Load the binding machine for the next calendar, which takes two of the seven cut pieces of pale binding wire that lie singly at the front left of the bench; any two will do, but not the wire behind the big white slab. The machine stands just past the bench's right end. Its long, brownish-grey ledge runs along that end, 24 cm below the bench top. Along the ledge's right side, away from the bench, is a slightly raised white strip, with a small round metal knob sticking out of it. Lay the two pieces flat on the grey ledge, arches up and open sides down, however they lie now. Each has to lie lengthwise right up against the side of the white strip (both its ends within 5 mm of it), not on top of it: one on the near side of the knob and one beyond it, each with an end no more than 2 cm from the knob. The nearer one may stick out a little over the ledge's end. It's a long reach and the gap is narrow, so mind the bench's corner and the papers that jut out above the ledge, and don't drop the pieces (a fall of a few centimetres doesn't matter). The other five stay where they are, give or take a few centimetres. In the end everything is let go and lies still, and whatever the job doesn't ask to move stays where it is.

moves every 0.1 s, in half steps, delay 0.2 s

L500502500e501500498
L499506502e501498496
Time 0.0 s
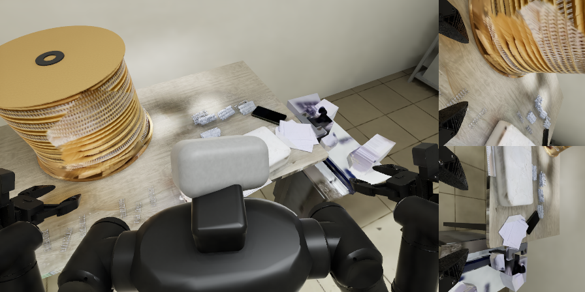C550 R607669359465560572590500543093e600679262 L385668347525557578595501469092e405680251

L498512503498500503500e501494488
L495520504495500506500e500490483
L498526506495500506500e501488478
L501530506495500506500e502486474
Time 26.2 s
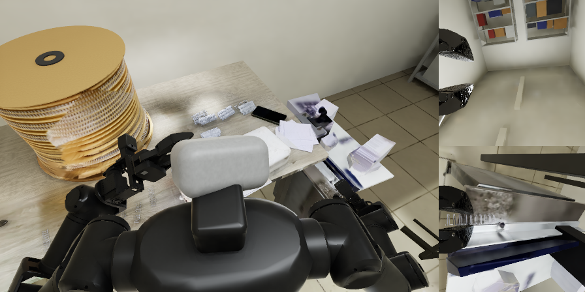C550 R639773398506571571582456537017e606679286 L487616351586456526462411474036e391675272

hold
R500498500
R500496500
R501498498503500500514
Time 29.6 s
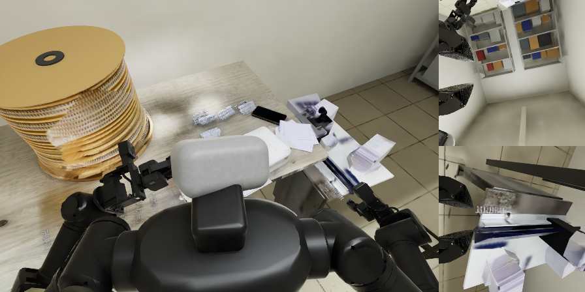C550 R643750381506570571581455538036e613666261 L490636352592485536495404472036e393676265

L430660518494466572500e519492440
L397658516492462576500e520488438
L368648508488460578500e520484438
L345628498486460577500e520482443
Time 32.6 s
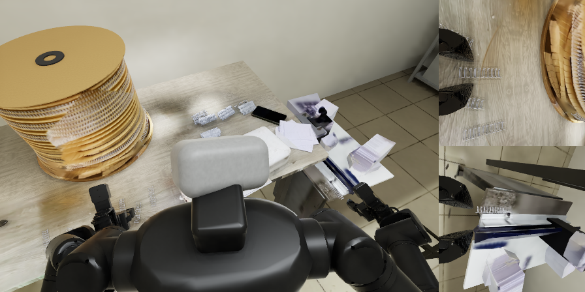C550 R643750380506570571581455538036e613666261 L410712347477576561594500535036e412672233

L501502498500500500480
L500502500500500500493
L500502500500500500493
L500502500500500500493
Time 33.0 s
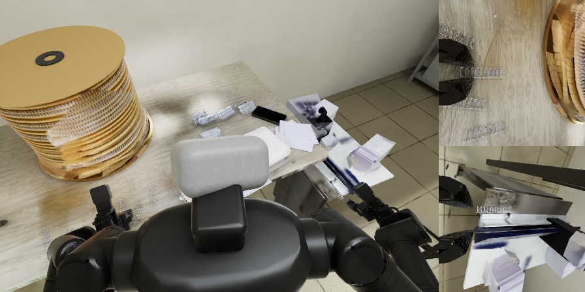C550 R643750380506570571581455538036e613666261 L410713347477576560594500535017e413672233

L501488498
L501474498
L495444504
L495424506
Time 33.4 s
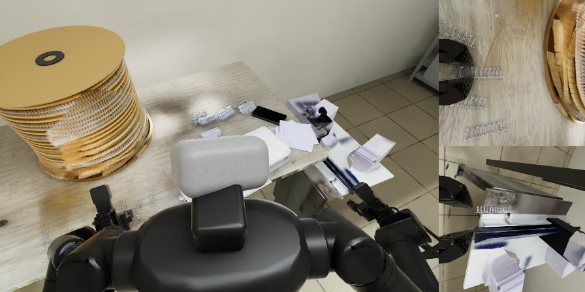C550 R643750380506570571581455538036e613666261 L411712347478577560594499535016e411671233

L492410507
L492404507
L491440506
L492478504e476478505
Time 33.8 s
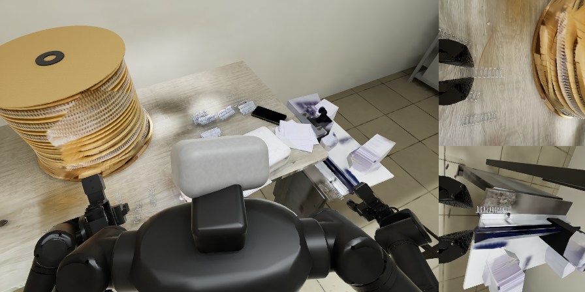C550 R643750380506570571581455538036e613666261 L412698346479577560594499535016e401667237

Le490486497
hold
hold
hold
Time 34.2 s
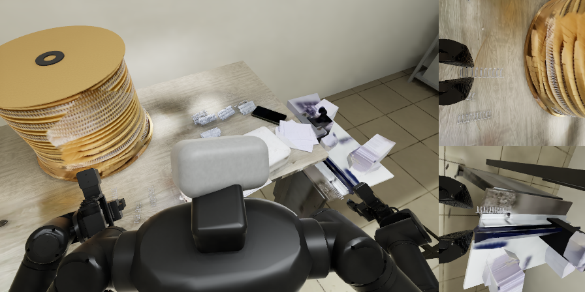C550 R643750380506570571581455538036e613666261 L411693347477577560594500535016e395663239

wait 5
R503484512503498500500e505496504
R510438544510490493500e517484510
R515370588523478482500e533466522
R504304624534466473500e548448533
R472254643542454466500e556434546
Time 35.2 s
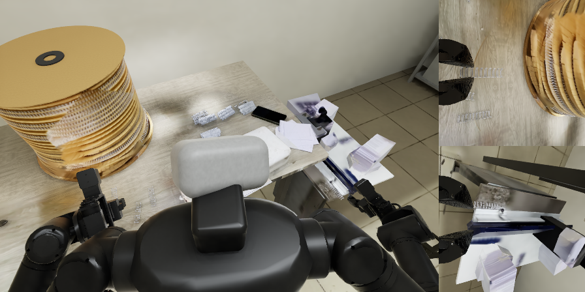C550 R643741386504566575578451539036e615663263 L410692347477576560594500535016e395663239

R422214648547442463500e558420557
R441320588529464477500e534448538
R401314574530458475500e531444545
R315256573540432465500e536418566
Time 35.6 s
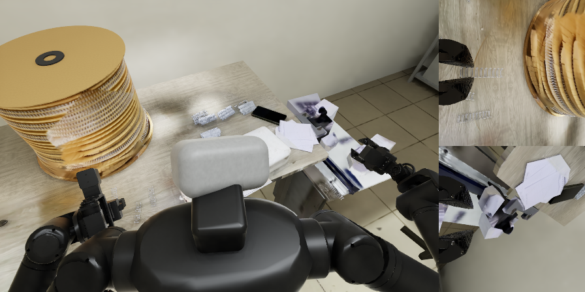C550 R634693413488543590550425542036e626650272 L410692347477576560594500535016e395663239

R357306554533450475500e527438552
R331334518530448475500e519436556
R244312481536422464500e517414579
R305350482529442474500e510436561
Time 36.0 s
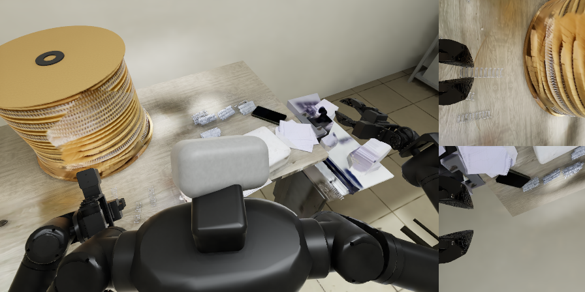C550 R605655424461527588520409536036e631638282 L410692347477576560594500535016e395663239

R311392446525442476500e501442560
R250394392529420467500e494426580
R316416416525442476500e494446560
R348452399520446480500e487454555
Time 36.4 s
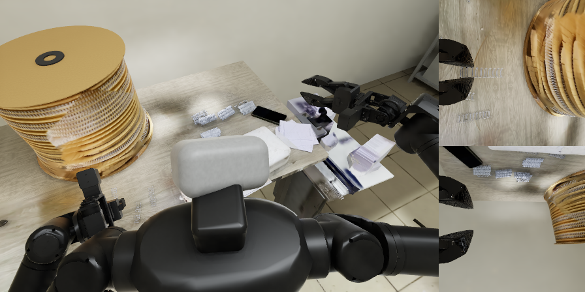C550 R567630419432522570492403522036e633626293 L410692347477576560594500535016e395663239

R324464351522428474500e479442569
R316462318526420472500e471436578
R373482345521436478500e471452560
R418496381515454483500e477466545
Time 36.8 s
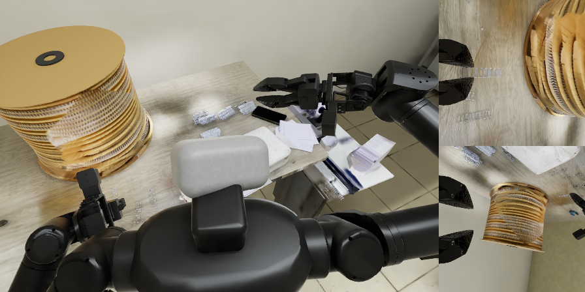C550 R525616392409528532469405493036e630613308 L410692347477576560594500535016e395663239

R457502429508474489500e486480527
R486500472504490495500e495492511
R496498495
hold
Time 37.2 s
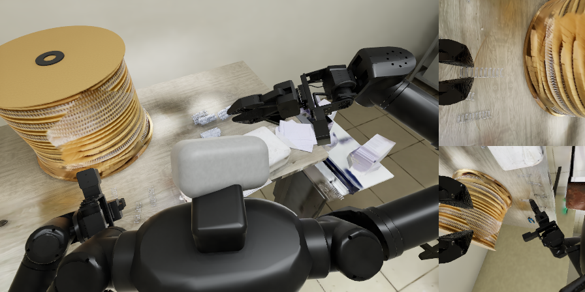C550 R506614367407538503463412471036e625606317 L410692347477576560594500535016e395663239

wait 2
L506502505500502497490e496502505
L529506518502506487490e497510515
L560510534504514474490e498522526
L587510546506520462490e499532539
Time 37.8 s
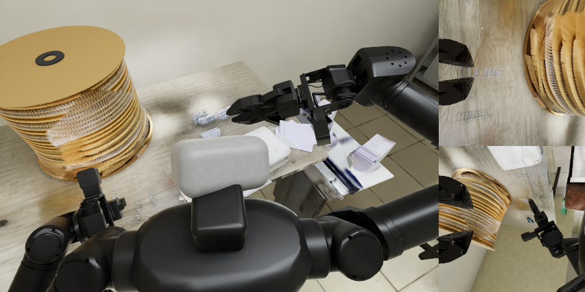C550 R506614366407538503463412470036e625606317 L412692348480577561594498534017e395663240

L613502555507526453490e498538550
L637486560508532444490e498542563
L655466559512538437490e500542572
L664442553512542432490e500540582
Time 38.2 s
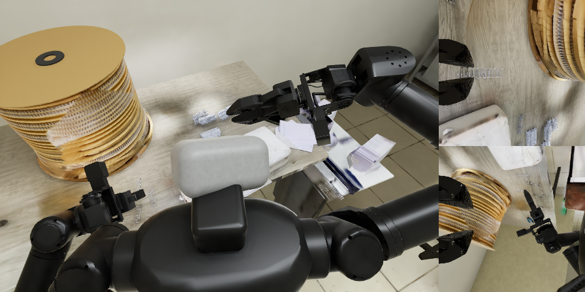C550 R506614366407538503463412470036e625606317 L432693358513574566593468518017e395669248

L665418541512546432490e500536592
L658398528512548432490e500530599
L644382513511548431490e501522600
L622372500508548431490e501514600
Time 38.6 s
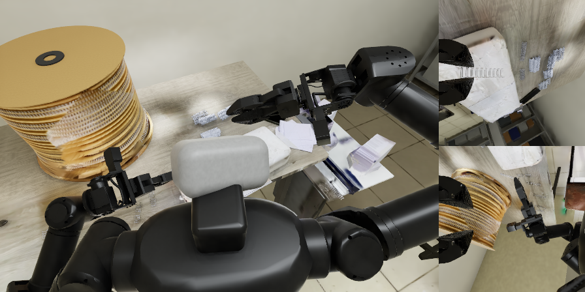C550 R506614366407538503463412470036e625606317 L466678367564548559567427486016e395677264

L599368490506548438490e501506600
L574372487504544444490e501496597
L554378487502540447490e500490589
L535390489500536453490e501484580
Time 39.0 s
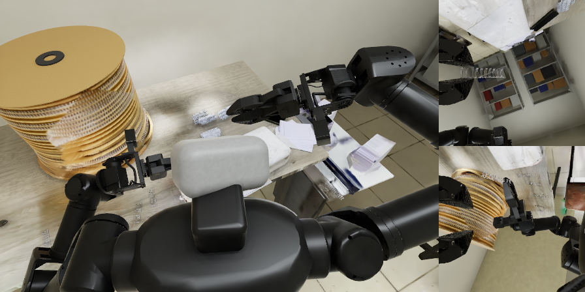C550 R506614366407538503463412470036e625606317 L490650366594505533517407466016e395679284

L521406491499530460490e501482570
L511422495498524469490e501482560
L503440500496520475490e502482548
L500456503497514480490e500484537
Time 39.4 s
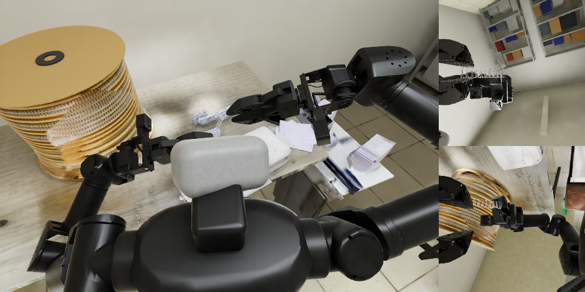C550 R506614366407538503463412470036e625606317 L496627363596472510477409466016e395676299

L500478503497508490490e499490522
L502494501e500496510
hold
hold
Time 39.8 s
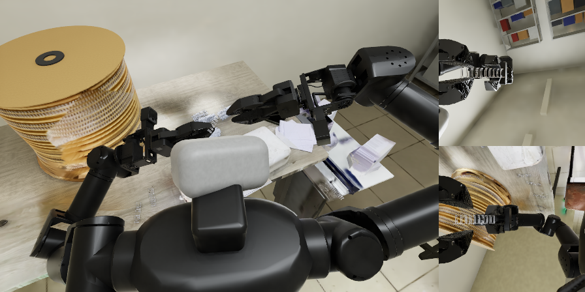C550 R506614366407538503463412470036e625606317 L496619363592461502464412470016e395674305

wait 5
L509498494
L517498487
L521496481
L524498480
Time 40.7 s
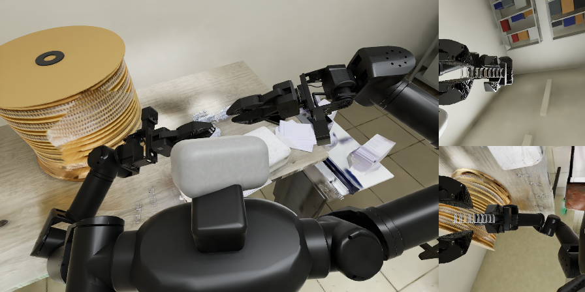C550 R506614366407538503463412470036e625606317 L496619364592462502464411470016e395674305

L520498483
L517498483
L518496486
R500500500500500500473 L513498489
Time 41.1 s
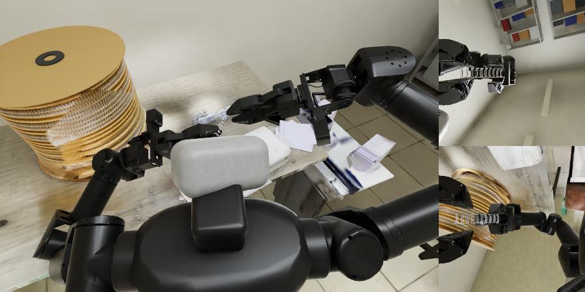C550 R506614366407538503463412470036e625606317 L501618360592462502464412471016e396676304

R500500500500500500473 L505500494
R500500500500500500480
R500498500502498501493
R500498500502498501493
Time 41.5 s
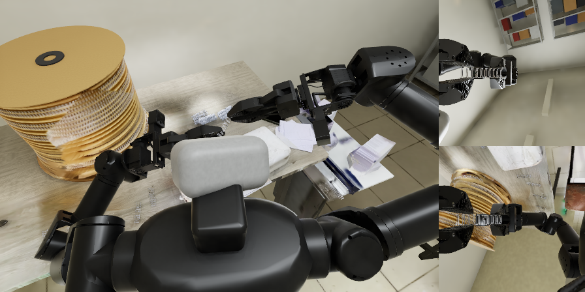C550 R506614366408538503463412470017e625606317 L503618359592461502463412471016e397676303

R500498500500500500493
L501500498502500501521
L500500500502500501521
L500500500500500500517
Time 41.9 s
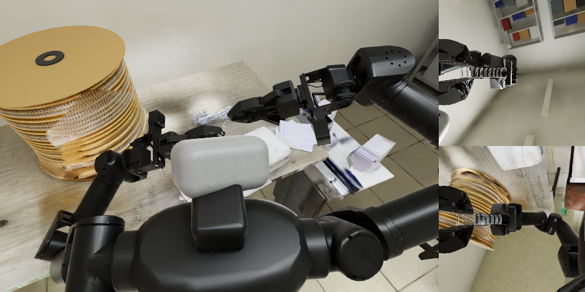C550 R506614366407538502463412470017e625606317 L503618358592461502464412471017e397677303

L500498500501500498507
hold
hold
hold
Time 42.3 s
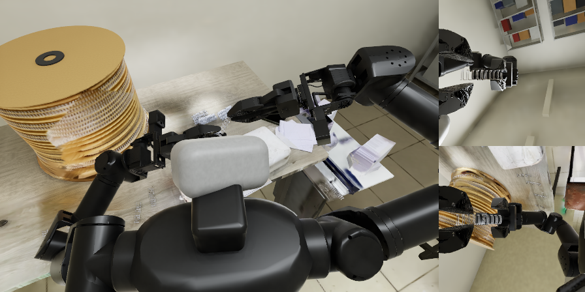C550 R506614366407538502464412470017e625606317 L503618358592462502464412470035e397677303

hold
R507500500 L488504499
R516496499 L478510496
R518494499 L477514498
R517486497 L480506497
R515480496 L478498496
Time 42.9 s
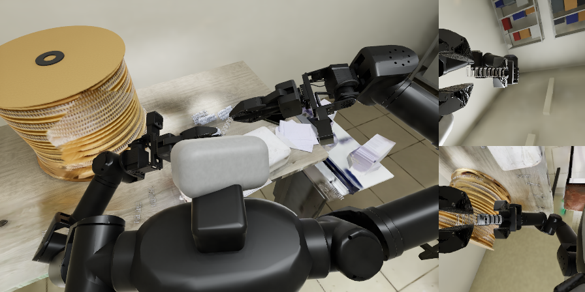C550 R508613366407538502463412470017e626606316 L500619357592461501463412470036e396676302

R516476499 L478494496
R516476499 L479494495
R513480499 L485496494
R514448498 L482466494
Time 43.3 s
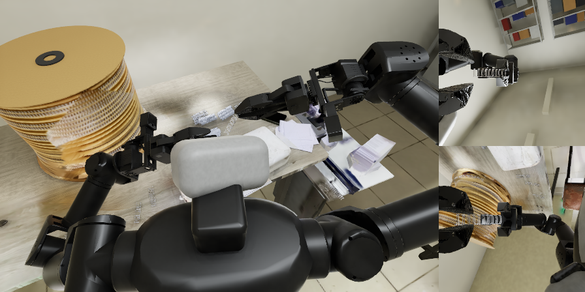C550 R511610365408538502463412470017e626606315 L496619357592461502463412470036e393674300

R517416497 L479434492
R508438499 L486454495
R502480501 L498488496
hold
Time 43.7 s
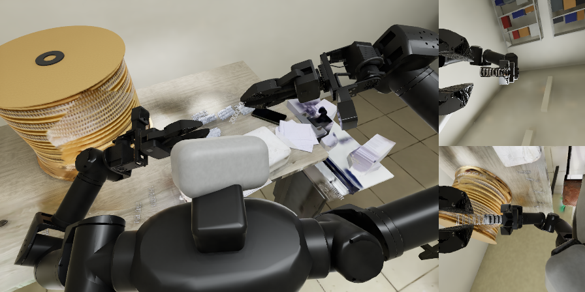C550 R514599365407538502463412470017e625603315 L492611356592461502463412470036e389671300

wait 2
R502500504499502502490e501502498
R506496519492508507490e505510494
R513492539486516512490e508518489
R524492559480524517490e512526484
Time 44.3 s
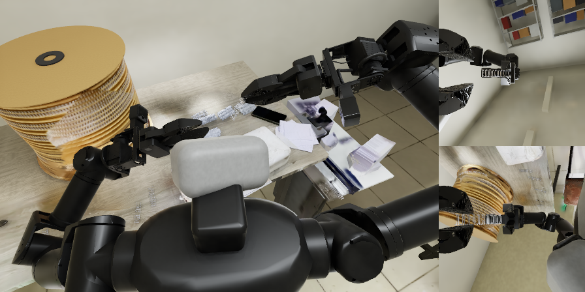C550 R514597366407537504464411471017e625603315 L492610356592461502463412470036e389670300

R537492579473532523490e517532477
R554500596468540526490e518538469
R574514609464546528490e520542463
R596532617460550528490e519544457
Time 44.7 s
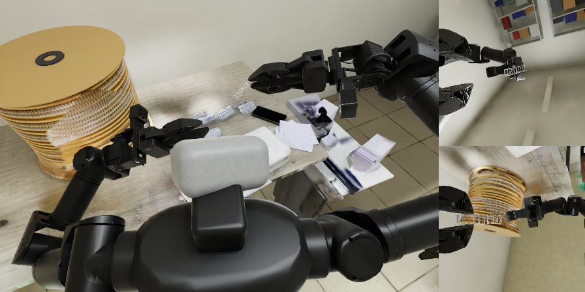C550 R520595380405525518473404492017e628608311 L492610355592461502463412470036e389670300

R618552620454554529490e515542452
R640576617452558529490e514542443
R661604605450562528490e512540437
R676632584448564527490e511536431
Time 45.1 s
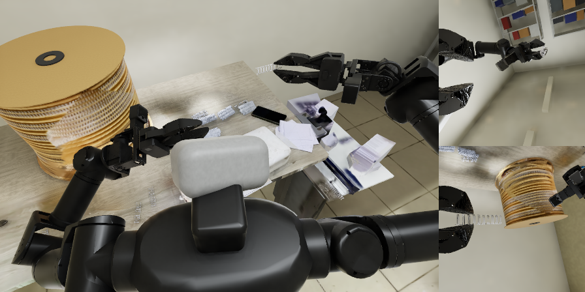C550 R542602405413516548498404528017e631617302 L492610355592461502463412470036e389670300

R686654557445564524490e506530428
R692672526443564523490e501524427
R689678492446562520490e499518427
R681684459445558517490e495510429
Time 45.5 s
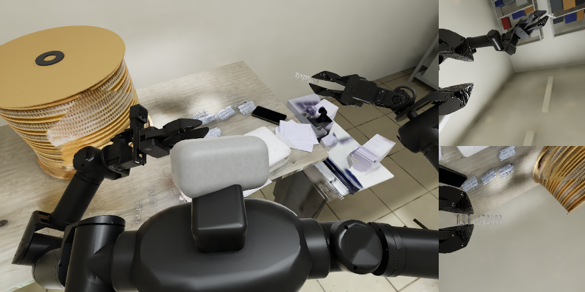C550 R580630422440526576535424554017e633624288 L492610355592461502463412470036e389670300

R668680429447556515490e492504432
R650666406452552512490e490500436
R628648393456546510490e489498440
R607630387459542509490e488494449
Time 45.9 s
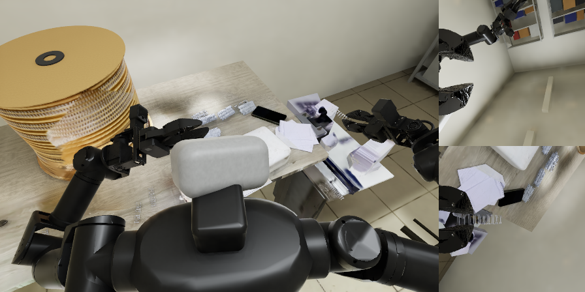C550 R617667412469551580567452556017e632626274 L492610355592461502463412470036e389670300

R585608391462536507490e489492457
R562582404471526506490e490492466
R543554427480518503490e492494474
R526532454489512502490e495496484
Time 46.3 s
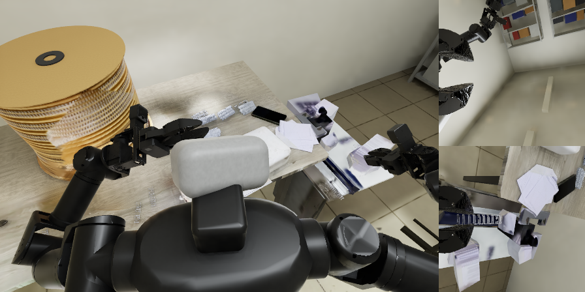C550 R638692390487572569584472545017e630625264 L492610355592461502463412470036e389670300

R509512481494504501490e498498493
R499504494
hold
hold
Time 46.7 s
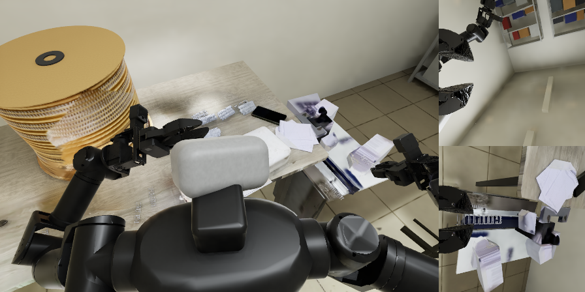C550 R643698382491576564588476541017e629624261 L492610355592461502463412470036e389670300

hold
R502502501e498502499
R507508500502504501490e498508499
R514518501502506501490e498514499
R521528498503508502490e498522499
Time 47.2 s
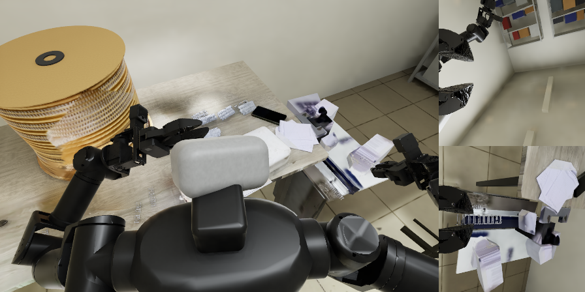C550 R643698383491576564588476541017e629625261 L492610355592461502463412470036e389670300

R526538499503510502490e497530500
R530550497502512504490e496538502
R527558500504514505490e496544505
R524568500504514505490e494548508
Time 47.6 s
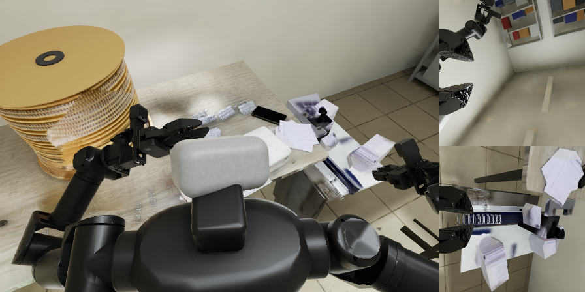C550 R647704383494575566590476536017e628629261 L492610355592461502463412470036e389670300

R518578503501512506490e493552512
R512586507501512506490e491556519
R503592510501512506490e489558522
R493598512499510504490e488560526
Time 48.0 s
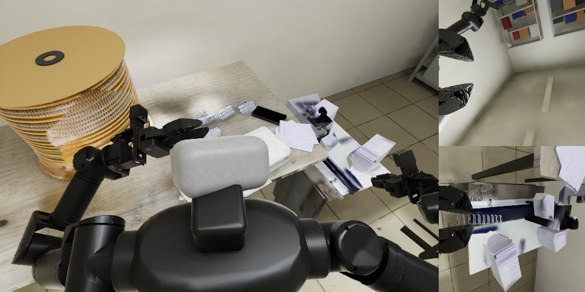C550 R652718384498574568594478527017e627639264 L492610355592461502463412470036e389670300

R481598519500506503490e486558532
R472598524e486556539
R466598527499502502490e485554544
R459594532497500500490e483552550
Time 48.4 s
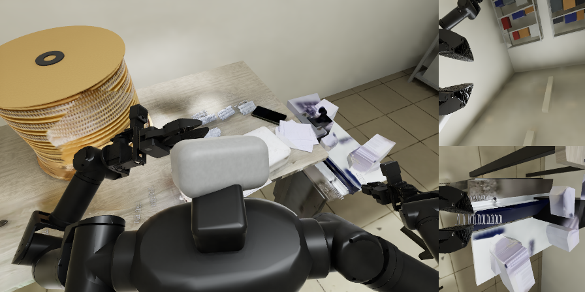C550 R651737387501573568596479521017e625651269 L492610355592461502463412470036e389670300

R451584541498496496490e483548554
R448576544499494494490e482542556
R449566547499492494490e482536559
R453558547499492492490e482530559
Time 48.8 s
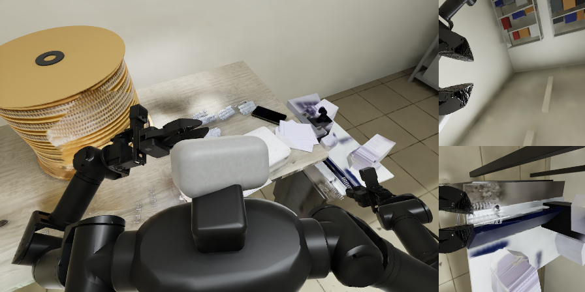C550 R643755394502574568595478522017e622660279 L492610355592461502463412470036e389670300

R453546550500490490490e482524559
R456538550501488488490e483518557
R465530548501488486490e484514555
R470522548501488486490e485510551
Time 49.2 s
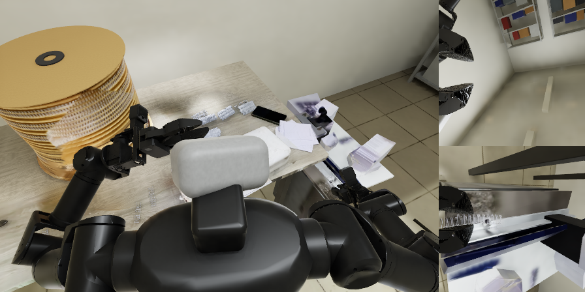C550 R634765403502574568592471528017e618666290 L492610355592461502463412470036e389670300

R474512546502488487490e486506547
R481506540502490487490e489502539
R485504534503492490490e491500533
R489502529501492491490e492500529
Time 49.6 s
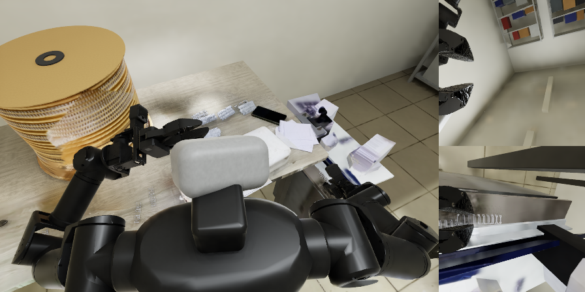C550 R629769412505573569586462535017e616668300 L492610355592461502463412470036e389670300

R494502518500494493490e495500521
R496500512e496500512
R498502503e499500504
hold
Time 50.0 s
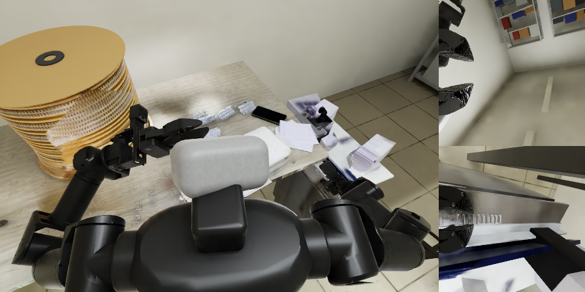C550 R627769418505571570582457538017e614668305 L492610355592461502463412470036e389670300

hold
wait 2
R504506505
R507510508
R507512508
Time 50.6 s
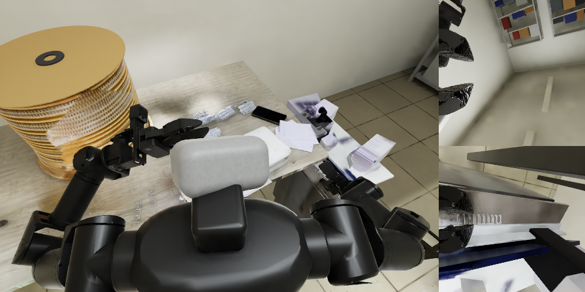C550 R627769418505571570581456538017e614668306 L492610355592461502463412470036e389670300

R505512506
R502512504
R499512502
R498508499500500500514
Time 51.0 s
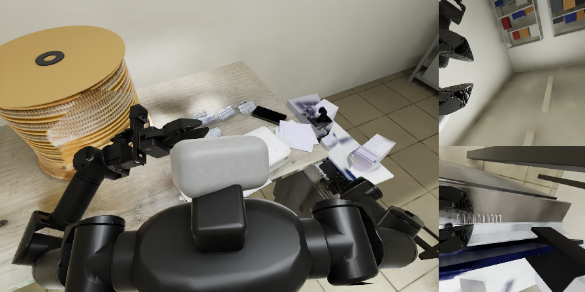C550 R629771420506571570581456538017e612669308 L492610355592461502463412470036e389670300

R498504499500500500506
hold
hold
hold
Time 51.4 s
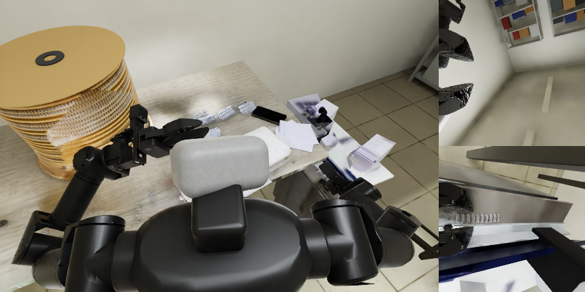C550 R629772420506571570582456538023e611670309 L492610355592461502463412470036e389670300

hold
R506502502
R511500505
R512500507
R510498507
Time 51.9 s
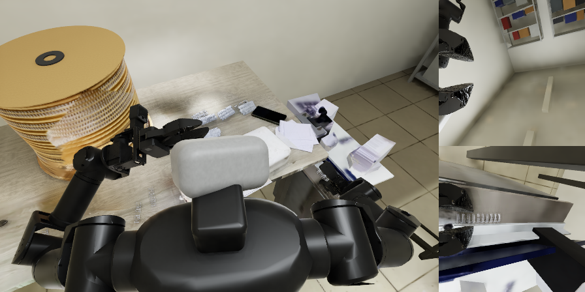C550 R629773420506571570581456538023e610670309 L492610355592461502463412470036e389670300

R500496500
R495490496
R491474489
R489462482
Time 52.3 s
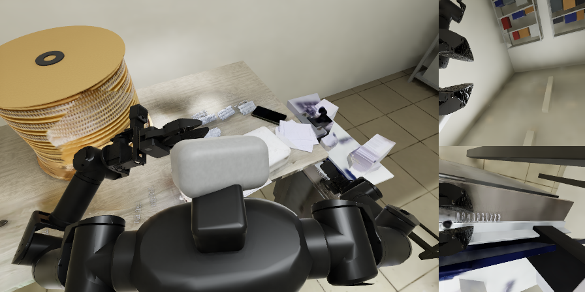C550 R630772421506571570581456538023e611670309 L492610355592461502463412470036e389670300

R499438457501500498514
R506422435500498500514
R515416419500498500511
R521420414
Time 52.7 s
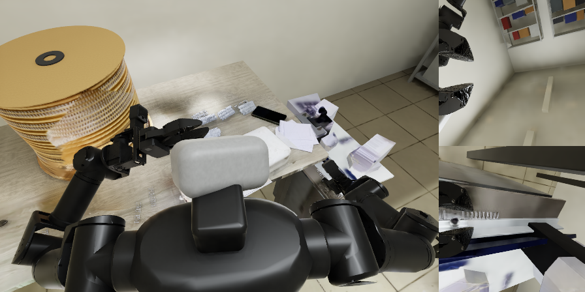C550 R630762415506571570582456537029e619661302 L492610355592461502463412470036e389670300

R510460443
R502494474494496498500
R495504494
hold
